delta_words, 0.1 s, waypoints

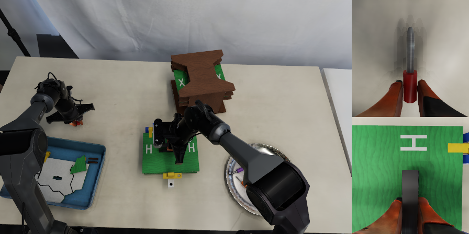R -2 764 289, -33 94 -1, -4 0 100, 14. L -358 845 415, 0 100 0, 93 0 37, 12. Camera 878, 2 89 46, 100 -2 0

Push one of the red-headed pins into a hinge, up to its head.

R right 0 tipright 1 close 14 L up 21 tipaway 1 cw 1 close 12
